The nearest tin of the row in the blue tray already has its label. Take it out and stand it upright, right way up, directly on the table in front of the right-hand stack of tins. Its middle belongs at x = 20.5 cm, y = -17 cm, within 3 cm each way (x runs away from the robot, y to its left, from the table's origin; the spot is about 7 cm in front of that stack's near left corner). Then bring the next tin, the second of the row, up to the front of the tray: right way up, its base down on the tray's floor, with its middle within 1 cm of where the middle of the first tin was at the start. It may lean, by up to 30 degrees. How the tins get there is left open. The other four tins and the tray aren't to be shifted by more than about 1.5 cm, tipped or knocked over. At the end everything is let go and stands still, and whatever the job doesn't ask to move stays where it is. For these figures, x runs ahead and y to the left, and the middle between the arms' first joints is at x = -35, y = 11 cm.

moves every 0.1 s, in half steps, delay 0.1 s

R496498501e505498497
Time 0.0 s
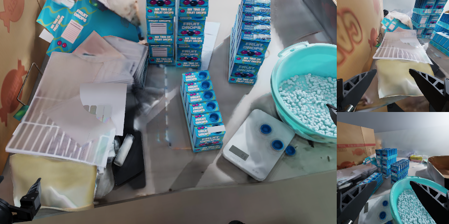C560 R592632336448526581585503553083e582655232 L418663301507558581600499492083e452652185

R485494508502496498500e516494490
R466490513505490497500e531488482
R447490519505486497500e542480474
R431496517502484500500e551474469
R417504513497484504500e553468465
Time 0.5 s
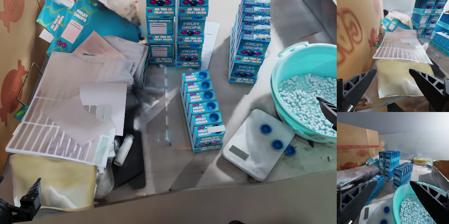C560 R584629339443523579581501559083e589652229 L418663301507558581600499492083e452652185

R412518508493484507500e555462465
R411530500488486510500e553460469
R418540493482488512500e546462474
R429544488480490511500e541464482
R447538489482494510500e530472486
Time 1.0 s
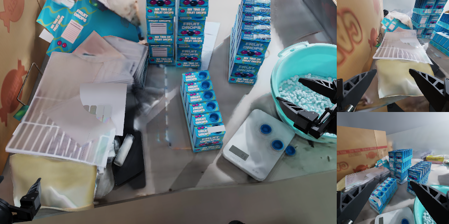C560 R564633341433523570574513566083e601644222 L418663301507558581600499492083e452652185

R467528489489496505500e518482490
R487512494e507492495
R496504497
hold
hold
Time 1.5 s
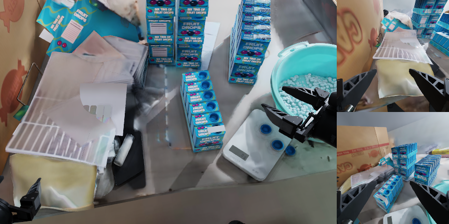C560 R558638339430525567571520567083e606639220 L418663301507558581600499492083e452652185

hold
Re506494497
R498502500501500494500e527474494
R494504499501500490500e551444493
R484510496499500490500e569418496
R471522494495500491500e574398506
R455534490491498493500e573386524
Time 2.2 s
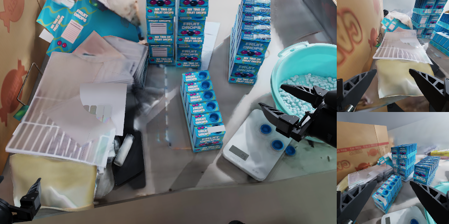C560 R556638340432527568573515566083e615627221 L418663301507558581600499492083e452652185

R444548482484500498500e562384545
R439562475476502501500e548392559
R440574467471504502500e532408571
R448574466471506502500e519430569
R462568466474506500500e508452558
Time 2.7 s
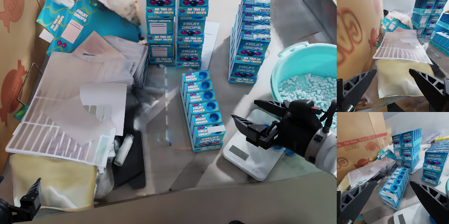C560 R543650336435538566576526560083e628602232 L418663301507558581600499492083e452652185

R477544475484504500500e503472537
R490520486494500501500e500488514
R498504498
hold
hold
